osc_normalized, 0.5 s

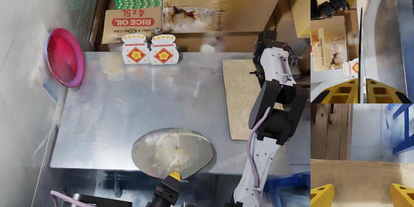R 472 -435 35, 1 -49 -87, -100 -5 1, 61. L 123 -61 63, 86 -48 -16, -13 10 -99, 6. Camera -12 -27 825, 46 4 -89, 1 -100 -4

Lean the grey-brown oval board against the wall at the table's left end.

[-0.001, -0.035, 0.000, 0.000, 0.000, 0.010, -0.30, 0.298, 0.201, 0.164, -0.231, 0.172, 0.192, 1.00]
